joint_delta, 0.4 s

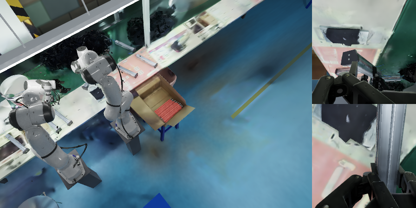R joints 14 8 -18 -134 8 140 48, 502 -294 123, -3 5 -100, 86 52 0, 31. L joints 110 -12 -134 -128 -72 135 115, 498 -71 198, 6 -66 -75, 100 6 3, 89. Camera -677 -28 1675, 34 -30 -89, -64 -76 1

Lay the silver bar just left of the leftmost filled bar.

R458496485475486528296469 L503529509485537476492500
